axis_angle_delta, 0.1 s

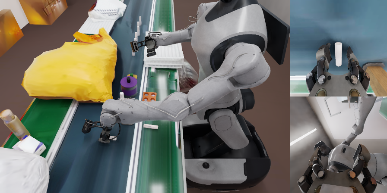R 330 -191 345, 13 91 40, -25 42 -87, 106. L 577 209 13, 26 -3 -97, -10 -100 0, 49. Camera 357 755 919, 0 -69 -73, -100 1 0

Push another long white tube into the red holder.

right position: 0.0 0.0 0.0; rotation: 0.83 0.21 -0.52 0.1; gripper: 10.6
left position: 0.2 0.1 -0.2; rotation: 0.93 -0.34 -0.16 0.4; gripper: 0.8
